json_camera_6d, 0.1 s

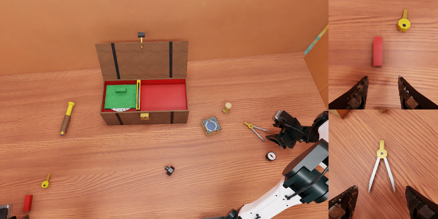R 440 89 885, -45 3 89, 61 -73 33, 61. L -505 384 764, -2 -15 99, 99 -11 0, 45. Camera 909, -1 -43 -90
{"right": {"position": [0.440, 0.089, 0.885], "rotation": [-0.657, -0.687, -0.310, 0.606, -0.726, 0.326], "gripper": 0.061}, "left": {"position": [-0.505, 0.384, 0.764], "rotation": [-0.107, -0.982, -0.154, 0.994, -0.109, 0.002], "gripper": 0.045}}

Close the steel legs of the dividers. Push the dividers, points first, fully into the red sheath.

{"right": {"position": [0.440, 0.089, 0.885], "rotation": [-0.657, -0.687, -0.310, 0.606, -0.726, 0.326], "gripper": 0.062}, "left": {"position": [-0.513, 0.378, 0.758], "rotation": [-0.099, -0.977, -0.190, 0.994, -0.105, 0.024], "gripper": 0.044}}
